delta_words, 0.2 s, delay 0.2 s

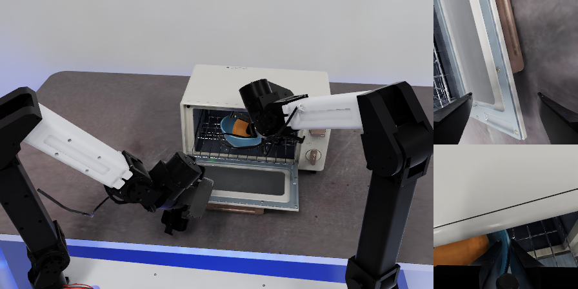R 120 596 877, 9 62 78, 92 25 -30, 9. L -52 685 741, 34 65 68, -31 76 -57, 70. Camera 734, 0 59 81, 100 0 0

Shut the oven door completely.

R right 2 down 4 near 1 tipright 1 close 9 L tipaway 0 close 1
